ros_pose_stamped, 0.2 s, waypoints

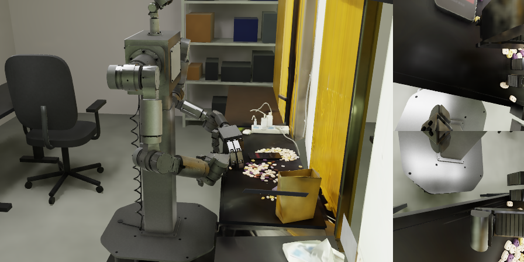R 254 -81 11, -21 15 -97, -59 -81 1, 122, tips -60 -29 152, -100 -166 147, -79 -191 142, -6 -90 64. L 317 119 21, -16 0 -99, 73 -67 -12, 123, tips -62 50 146, -91 186 128, -72 216 121, -11 105 32. Base. Camera 392 -1789 856, -11 93 -34, 99 12 0
right_pose: {position: {x: 0.2541, y: -0.0815, z: 0.0114}, orientation: {x: -0.943, y: 0.307, z: 0.125, w: 0.038}}
right_gripper: {position: 0.1224}
right_thumb: {thumb_x: -0.0601, thumb_y: -0.0289, thumb_z: 0.1518}
right_index: {index_x: -0.1002, index_y: -0.1659, index_z: 0.1467}
right_middle: {middle_x: -0.0792, middle_y: -0.1910, middle_z: 0.1419}
right_ring: {ring_x: -0.0055, ring_y: -0.0899, ring_z: 0.0637}
left_pose: {position: {x: 0.3171, y: 0.1186, z: 0.0205}, orientation: {x: -0.911, y: -0.405, z: 0.072, w: 0.033}}
left_gripper: {position: 0.1227}
left_thumb: {thumb_x: -0.0616, thumb_y: 0.0500, thumb_z: 0.1460}
left_index: {index_x: -0.0912, index_y: 0.1861, index_z: 0.1278}
left_middle: {middle_x: -0.0719, middle_y: 0.2161, middle_z: 0.1206}
left_ring: {ring_x: -0.0112, ring_y: 0.1049, ring_z: 0.0318}
base: {forward: 0.0000, left: 0.0000, turn_left: 0.000}

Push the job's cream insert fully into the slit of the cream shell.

right_pose: {position: {x: 0.2539, y: -0.0815, z: 0.0114}, orientation: {x: -0.943, y: 0.307, z: 0.125, w: 0.038}}
right_gripper: {position: 0.1229}
right_thumb: {thumb_x: -0.0602, thumb_y: -0.0293, thumb_z: 0.1518}
right_index: {index_x: -0.1004, index_y: -0.1662, index_z: 0.1466}
right_middle: {middle_x: -0.0797, middle_y: -0.1918, middle_z: 0.1417}
right_ring: {ring_x: -0.0055, ring_y: -0.0899, ring_z: 0.0638}
left_pose: {position: {x: 0.3238, y: 0.1118, z: 0.0203}, orientation: {x: -0.931, y: -0.357, z: 0.072, w: 0.036}}
left_gripper: {position: 0.1240}
left_thumb: {thumb_x: -0.0612, thumb_y: 0.0502, thumb_z: 0.1459}
left_middle: {middle_x: -0.0721, middle_y: 0.2164, middle_z: 0.1204}
left_ring: {ring_x: -0.0111, ring_y: 0.1049, ring_z: 0.0322}
